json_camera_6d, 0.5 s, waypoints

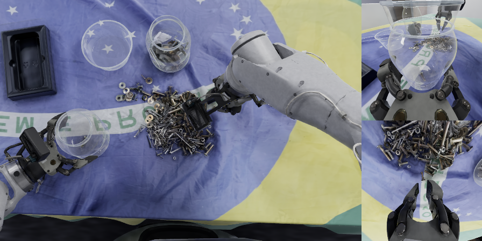R 91 -40 1038, -23 30 92, -49 -86 16, 18. L -227 34 999, 80 -57 21, 60 79 -15, 109. Camera 1050, 0 -18 -98
{"right": {"position": [0.091, -0.040, 1.038], "rotation": [-0.841, 0.414, -0.348, -0.487, -0.859, 0.156], "gripper": 0.018}, "left": {"position": [-0.227, 0.034, 0.999], "rotation": [0.082, -0.244, -0.966, 0.599, 0.787, -0.148], "gripper": 0.109}}

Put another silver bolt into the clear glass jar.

{"right": {"position": [0.084, -0.032, 1.061], "rotation": [-0.841, 0.412, -0.350, -0.486, -0.860, 0.155], "gripper": 0.018}, "left": {"position": [-0.227, 0.034, 0.999], "rotation": [0.081, -0.244, -0.966, 0.599, 0.787, -0.148], "gripper": 0.090}}
